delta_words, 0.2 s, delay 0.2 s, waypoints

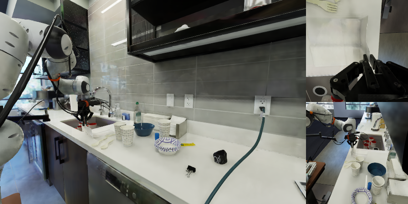R -505 253 843, 0 100 0, -62 0 -78, 9. Camera 347, 0 10 99, 100 0 0

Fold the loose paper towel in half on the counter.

R right 22 up 33 away 31 tipnear 1 close 8
